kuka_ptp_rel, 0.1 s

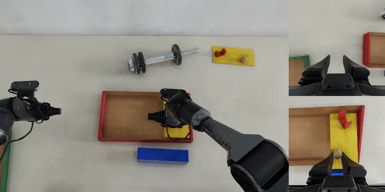R joints 38 105 -66 -5 50 43, 291 -100 80, 10 -1 -99, -5 -100 1, 24. L joints 9 80 -48 -5 42 13, 300 338 142, 35 0 -94, 1 -100 1, 39. Camera 11 0 909, 42 0 -91, 2 -100 1

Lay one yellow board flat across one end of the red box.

R: PTP_REL {A1 0.43, A2 -0.27, A3 1.49, A4 -1.29, A5 -2.17, A6 1.44}
R: GRIP(0.0)
L: GRIP(39.5)
